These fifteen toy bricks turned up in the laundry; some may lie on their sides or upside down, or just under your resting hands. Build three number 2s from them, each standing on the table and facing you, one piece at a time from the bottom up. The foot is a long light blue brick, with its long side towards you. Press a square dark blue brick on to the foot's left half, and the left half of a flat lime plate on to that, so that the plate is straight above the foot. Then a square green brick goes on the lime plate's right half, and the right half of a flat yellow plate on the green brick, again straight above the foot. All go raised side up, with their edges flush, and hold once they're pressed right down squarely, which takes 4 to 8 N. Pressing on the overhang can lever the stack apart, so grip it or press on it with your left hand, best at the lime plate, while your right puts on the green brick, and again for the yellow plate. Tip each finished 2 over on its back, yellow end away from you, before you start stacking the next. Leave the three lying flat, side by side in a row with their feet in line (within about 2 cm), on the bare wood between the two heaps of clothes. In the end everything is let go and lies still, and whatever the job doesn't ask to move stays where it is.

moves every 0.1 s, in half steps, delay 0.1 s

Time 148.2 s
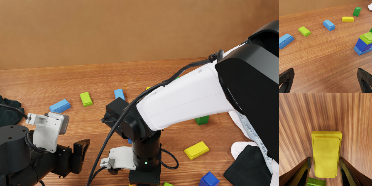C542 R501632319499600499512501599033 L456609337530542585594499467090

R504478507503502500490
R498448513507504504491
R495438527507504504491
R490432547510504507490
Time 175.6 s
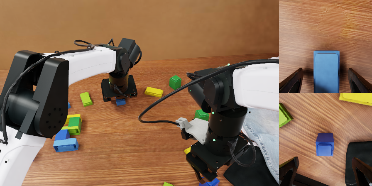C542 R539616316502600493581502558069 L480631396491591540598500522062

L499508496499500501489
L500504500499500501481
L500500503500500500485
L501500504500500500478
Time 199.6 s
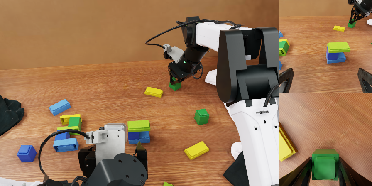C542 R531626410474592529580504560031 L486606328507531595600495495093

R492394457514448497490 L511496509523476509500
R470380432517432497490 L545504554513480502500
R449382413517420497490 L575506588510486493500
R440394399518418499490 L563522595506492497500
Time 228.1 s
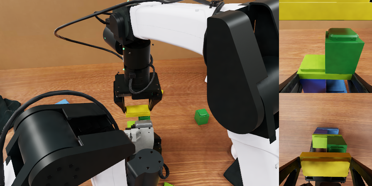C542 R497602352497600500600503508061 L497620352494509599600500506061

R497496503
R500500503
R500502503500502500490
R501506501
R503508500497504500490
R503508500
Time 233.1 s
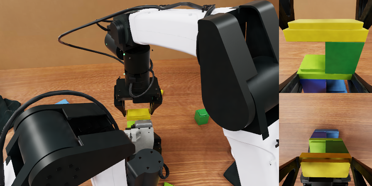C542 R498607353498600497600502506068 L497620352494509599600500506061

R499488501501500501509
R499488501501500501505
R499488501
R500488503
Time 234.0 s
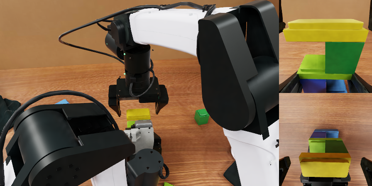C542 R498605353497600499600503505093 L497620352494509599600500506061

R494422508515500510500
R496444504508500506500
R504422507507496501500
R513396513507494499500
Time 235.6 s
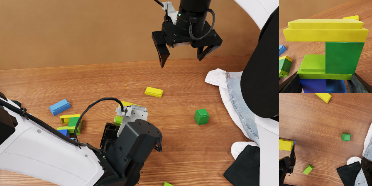C542 R525575366494599515597502525093 L487614348493544590595531493061

R500494506503494497500 L511394537468500464490
R500494506 L511400537466496463490
R500496503 L511420537462492464490
L511438537461488466490
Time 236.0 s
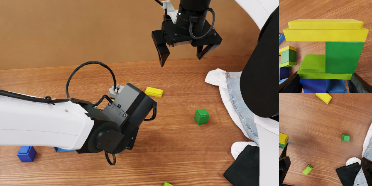C542 R525575367493598516596502527093 L481612348489572569594529484061

L511444540461484466490
L507456535461482468490
L505454537462478467490
L507450541466476466490
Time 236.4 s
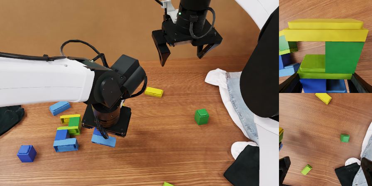C542 R525575367494598517596501527093 L476613348486592538597521485061

L502454542466472466490
L500460542468470467490
L498470541472470469490
L498476541479472470490
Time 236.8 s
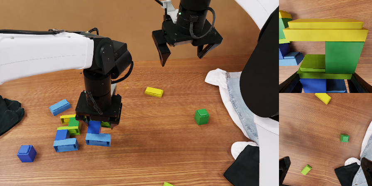C542 R526575367494598517596501527093 L471614349489599505599511496061

L498492535488478476490
L495506530495484480490
L503508528504490484490
L507506530510494487490
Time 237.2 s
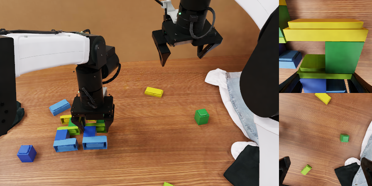C542 R526575367494598517596501527093 L467620349495599487600506506061

L510500527514496489490
L508496528514498492490
L505484528514498492490
L505476531516498493490
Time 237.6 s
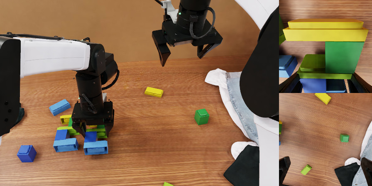C542 R526575367494598517596501527093 L467624349497599485600504507061

L505472531516498493490
L507472533516498493490
L507472533516498493490
L507472533516498493490
L505472528514498494490
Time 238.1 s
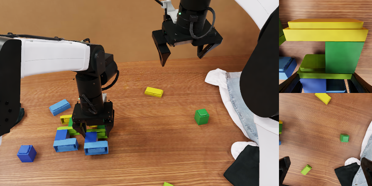C542 R526575367494598517596501527093 L467625349498599486600503508061

L507472524513498496490
L507472521511498494490
L507474518510500496490
L504476513509500497490
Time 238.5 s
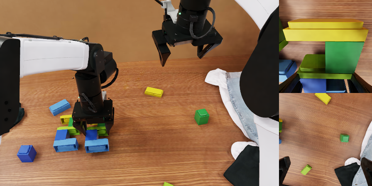C542 R526575367494598517596501527093 L468624351499599488600502508061

L503480509506500497490
L501488504
L501496501
hold
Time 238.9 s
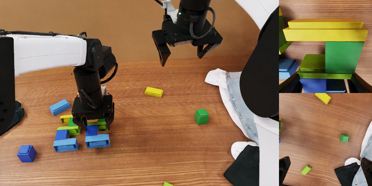C542 R526575367494598517596501527093 L468622353501600491600500508061

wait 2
R492492480504498501500 L500512500
R485484462507496501500 L500522500
R480492425503484497500 L499528499
R474492396501470496500 L496536493
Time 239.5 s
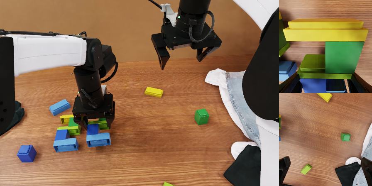C542 R525576364495599515596501529093 L469622354502600494600499508061

R473504378497456494500 L493542484493500504490
R474516374493444493500 L492546480490500504490
R474530374490434490500 L490542476489500506533
R474538380490430490500 L492538477489500506533
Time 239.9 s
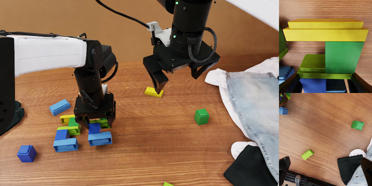C542 R520578345495599509587500549093 L469623356503600496600498509067

R476550384490428490500 L490528479490500504520
R480558385490428490500 L492518480490502504500
R483580394487436490500 L494492486496500501500
R484598401485442490500 L496466493500500500500
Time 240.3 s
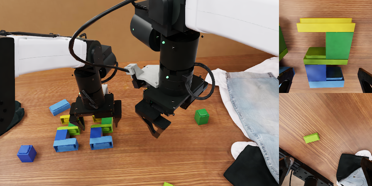C542 R514587326499600500564501577093 L469623356503600496600497509093

R490620415487456490500 L497436494
R494632425492466494500 L497414497
R502618445494480497500 L484432513501494501500
R509602460497490497500 L466462522496486504500
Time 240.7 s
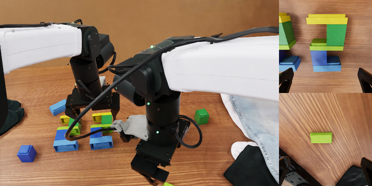C542 R511608314504600494545503589093 L469612355503600497600497509093

R509574475499494499500 L439470555501472504500
R512558477496496496500 L421468583508460503500
R510536482496498496500 L409492590506450503500
R510522485 L399516580499446504500
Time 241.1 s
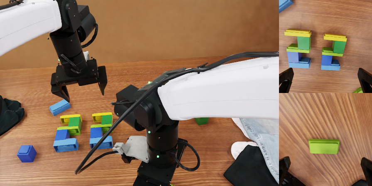C542 R511619312504600494543503590093 L460599367506600507597493523093

R509514486 L397550570491448506500
R509514486 L399572565489448506500
R509512486 L403596547480452505500
R509512486 L408614532473456507500
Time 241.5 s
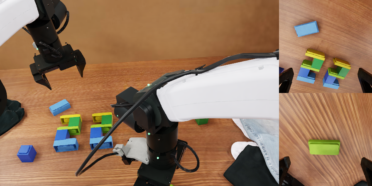C542 R511620311505600494543503590093 L443599381505599511587490549093

R507508490 L428616523476468507500
R501504496 L446610522483480505500
L472590508487490507500
L487574501489496506500
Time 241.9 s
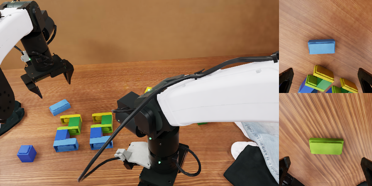C542 R512621310506600493542504590093 L431611386504600505577494563093

L494562491489498506500
L495562483483498505500
L496558479483498505500
L496550482486498506500
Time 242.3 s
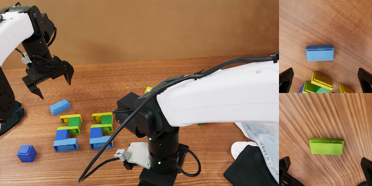C542 R512621310506600493542504591093 L431613388503600507577493564093

L496552482486498506500
L495548483486500506500
L496536487489500506500
L497530491491500503500
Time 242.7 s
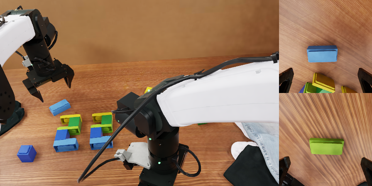C542 R512621310506600493542504591093 L430616387502600504576496564093

L500526492493500501500
L501516493
L503506497
hold
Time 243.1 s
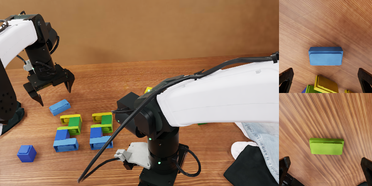C542 R512621310506600493542504591093 L430619385501600501576499565093

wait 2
R503472511506506506500 L501514499
R504446521510512510500 L501524499497500500500
R511424526514530517500 L501540496
R512412530518546521500 L503550500
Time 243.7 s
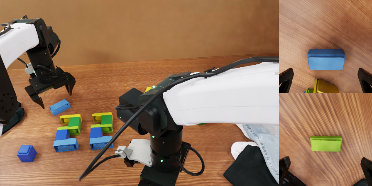C542 R513617310503600496544502590093 L430623385501600500576499565093

R514402534521562527500 L501548499
R517398534524570530500 L501536496
R515412530518564524500 L500514500
R512426524513556519500
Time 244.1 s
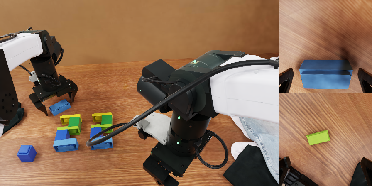C542 R517603314491599509567499574093 L430631385501600499576500565093

R508450520504538510500 L500500500501500501491
R504462518500524506500 L501500501503500500491
R500472517500512503500 L500498500501500501487
R497478514500508503500 L500496497500500500492
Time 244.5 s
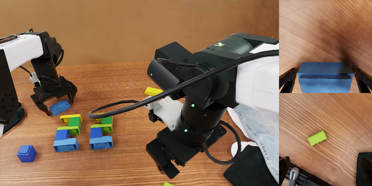C542 R519597314489599513579501561093 L430632385501600500576499565083

R498484513 L500498497500500500485
R497486511 L500498497500500500488
R498486513 L500498497500500500480
R497488511 L500498497500500500485
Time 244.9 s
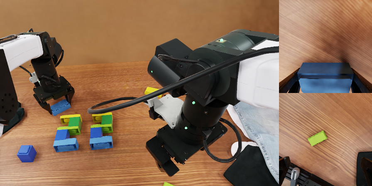C542 R519596315489598513580501560093 L430632385501600500576499565064

R496492510 L503460503506500500490
R499498504 L504420507508502500490
L527390502511506500490
L549364505517512500490
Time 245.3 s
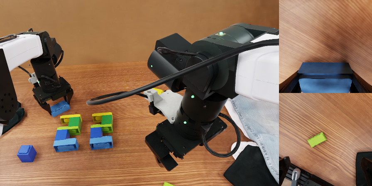C542 R519595316489598514581501559093 L430630383501600496576502565061

L591366492521526499490
L622378476523536497490
L639404453517542497490
L643432443511546497490
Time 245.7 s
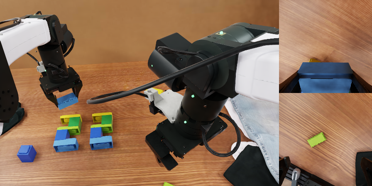C542 R519595316489598514581501558093 L444617377500600499584501555061

L641456441509546497490
L639466439509546497490
L639470439510544496490
L641472441511544494490
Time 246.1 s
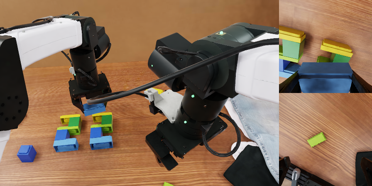C542 R519595316489598514581501558093 L468615365499600498595501532061

L635500441507538496490
L629528441503534497490
L602544453501524499490
L580558464501514499490
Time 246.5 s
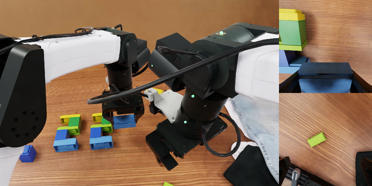C542 R519595316489598514581501558093 L490618354500600500599500510061

L540568483
L511566494496498501490
L499548504
L498534510499496499490
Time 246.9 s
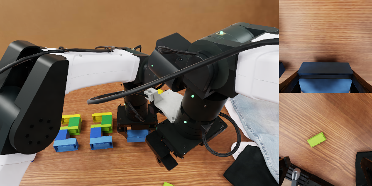C542 R519595316489598514581501558093 L497628350499600499600501506061

L501518510
L501510510
L500506508
L501506510
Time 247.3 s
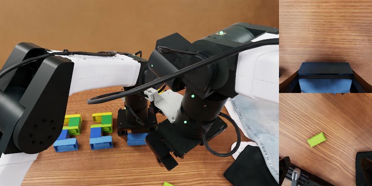C542 R519595316489598514581501558093 L497631350499600499600501506061

L500504508
L501500507
L503500506
L503500506
L503500506
L503500506
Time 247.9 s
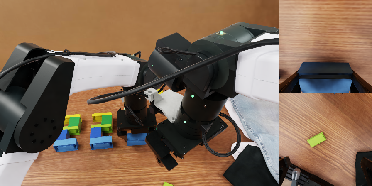C542 R519595316489598514581501558093 L496631350500600499600500507061

L504500504
L503500503
hold
hold
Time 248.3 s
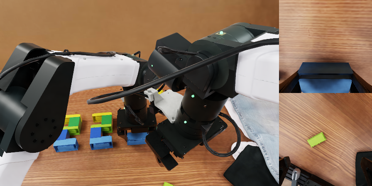C542 R519595316489598514581501558093 L497631351500600499600500507061

hold
R497494489499494499500 L500498500500500500533
R496486479499490499500 L500498500500500500533
R510492453493478496500 L500492500500500500519
R525500431489468491500 L500486500
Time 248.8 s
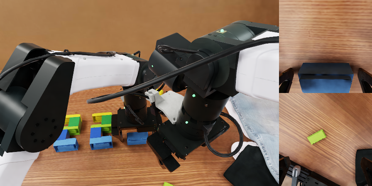C542 R520594314491599511581501559093 L497631351500600499600500507092

R536506414486452489500 L504456507504502496500
R542520406485440484500 L508426514510502493500
R539536414483434483500 L504396513510502493500
R532542427485434481500 L499374507510502493500
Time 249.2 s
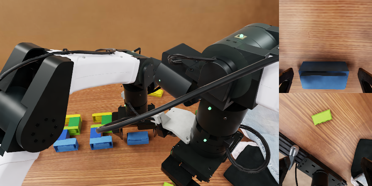C542 R525594302496600502567501574093 L497629352500600499600500507093

R502540465490444487500 L467368501509502492500
R476536496496454493500 L438370497509500492500
R456538529501472499500 L397386492509504492492
R444542549506486503500 L369408480507508493492
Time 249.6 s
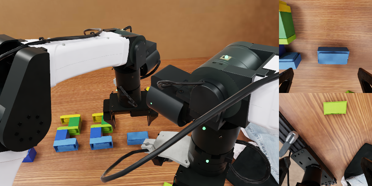C542 R523598298500600497546502589093 L491615352501600500600499509091

R444564555501492499500 L350434467504512496487
R447584555494494491500 L348450462500514497490
R466592536490494487500 L349460463503518497489
R481588524492494489500 L352468463503520497494
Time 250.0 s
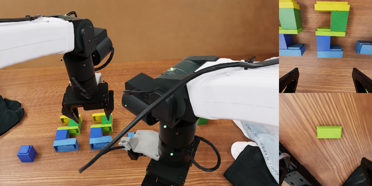C542 R513610308501600496544503590093 L464607349501600498599500511075

R494562508496494493500 L355490460499522499500
R507548496497496494500 L360510458493524501500
R514532489497496494500 L366518458494524500500
R516524487497496494500 L370516462499522499500
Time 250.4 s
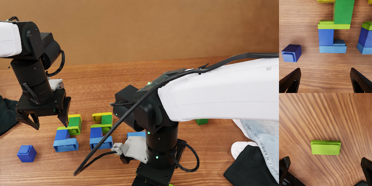C542 R510618311503600495543503590093 L439609344501600493600500508071

R516520487497496494500 L396514471503520497500
R516520487497496494500 L422516475506520500500
R516518487497496494500 L463516480506518500500
R513518487497496494500 L486514483503516500500
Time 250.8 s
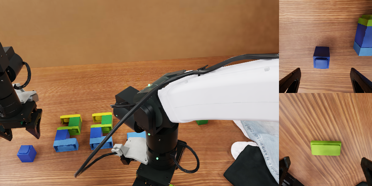C542 R510619311503600495543504590093 L421616341502600492600498505071

R510514490497496494500 L497500486504512501500
R506508494 L499494487503508500500
R504504499 L500490486
L499488487
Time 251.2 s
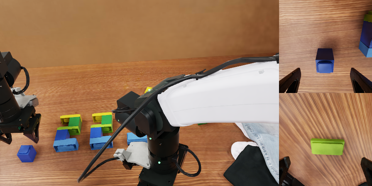C542 R511621310505600493542504591093 L420618341502600493600498501071

L500488489
L500488489
L500486492
L500488494
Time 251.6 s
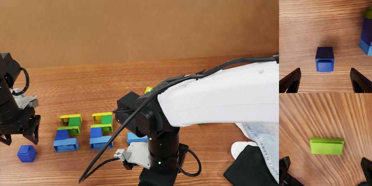C542 R512621310505600493541504591093 L420618340502600492600498499071

L500492497
hold
hold
hold
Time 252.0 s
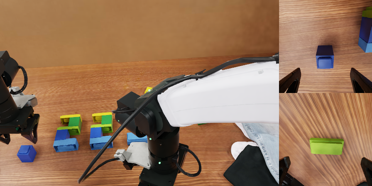C542 R512621310505600493541504591093 L420617339502600494600498499071

L499512496501500501500
L497522494
L497542494506498503500
L496554496508498503500
L497548491506498503500
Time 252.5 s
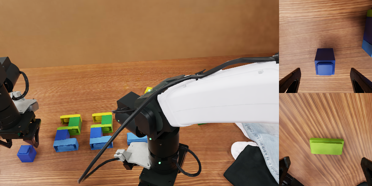C542 R512621310505600493541504591093 L420622339501600497600499499071

L499534493503498503500
L497516500
L497506503
L497502503503498503487
